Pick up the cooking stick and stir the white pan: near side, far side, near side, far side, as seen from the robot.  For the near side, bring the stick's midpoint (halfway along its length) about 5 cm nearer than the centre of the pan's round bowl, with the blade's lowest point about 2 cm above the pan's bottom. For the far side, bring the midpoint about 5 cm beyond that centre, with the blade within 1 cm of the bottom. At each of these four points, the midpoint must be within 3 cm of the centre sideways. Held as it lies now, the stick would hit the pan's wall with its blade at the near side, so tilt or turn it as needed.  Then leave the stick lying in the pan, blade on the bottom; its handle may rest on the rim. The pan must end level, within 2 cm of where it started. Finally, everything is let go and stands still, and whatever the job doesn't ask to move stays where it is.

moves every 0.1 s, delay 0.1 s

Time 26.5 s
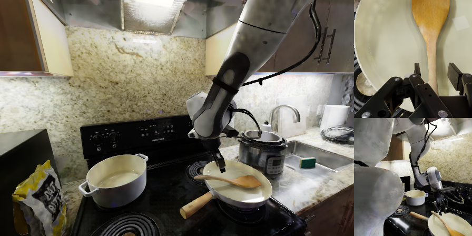C514 R548588392533594504506502400045e566450310

R507460492497499510500
R505474492497499508500
R500488493498499505500
R497498495498499504500
R496503497498499503500
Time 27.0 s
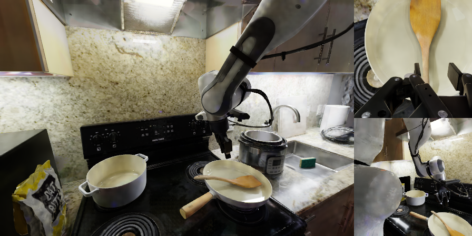C514 R551576390526597503506502400045e575443302

R496504499498499503500
R496503500498499503500
R496503501498499503500
R497502502
R498502503
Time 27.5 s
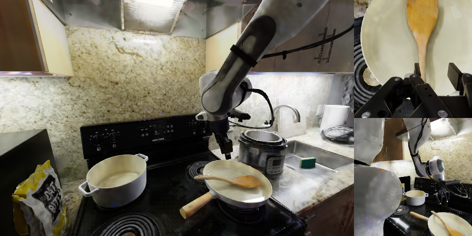C514 R550577389524597501507500400045e576443301

R498502503
R497501504
R497501504
R498501504
R499502503
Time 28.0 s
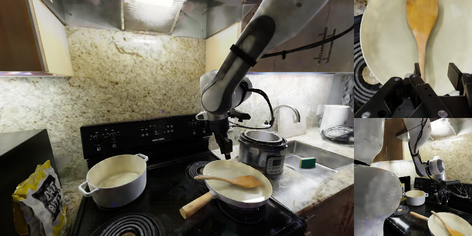C514 R550577390523597501508500400045e576443302

R500502502
R500502502
R500502502
hold
hold
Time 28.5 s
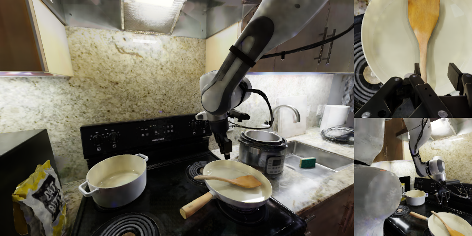C514 R550577390523597501508500400045e575443302

hold
hold
hold
hold
hold
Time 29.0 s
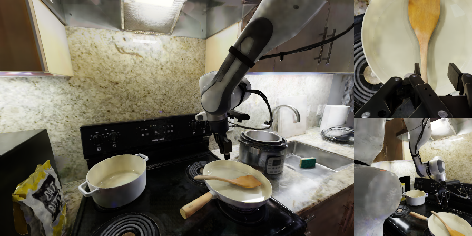C514 R550577390523597501508500400045e575443302

hold
hold
hold
hold
hold
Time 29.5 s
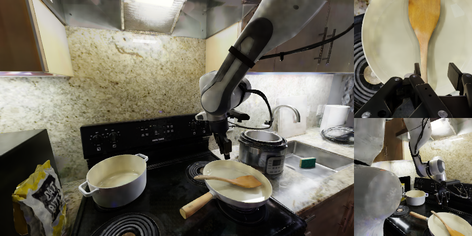C514 R550577390523597501508500400045e575443302

hold
hold
hold
hold
